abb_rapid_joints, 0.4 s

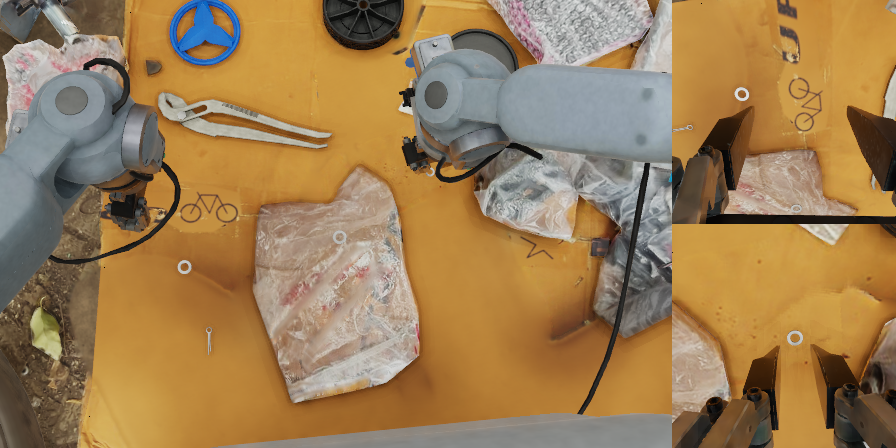R joints -6 62 -79 76 128 -28 45, 385 -124 34, 0 0 -100, 16 -99 0, 21. L joints 42 -45 19 -98 -139 -25 -78, 362 223 132, 0 0 -100, 96 -27 0, 61. Camera 120 28 1193, 17 -2 -99, -10 -99 0
T_ROB_R: MoveAbsJ [-5.7,61.8,-78.9,76.2,127.7,-27.5,44.9], vmax, fine, tool0;
T_ROB_R: g_MoveTo 20.9;
T_ROB_L: MoveAbsJ [41.9,-45.0,19.0,-97.7,-139.1,-24.6,-78.2], vmax, fine, tool0;
T_ROB_L: g_MoveTo 60.8;

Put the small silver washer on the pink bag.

T_ROB_R: MoveAbsJ [-6.2,62.5,-79.5,74.8,127.0,-27.2,43.7], vmax, fine, tool0;
T_ROB_R: g_MoveTo 20.4;
T_ROB_L: g_MoveTo 61.8;
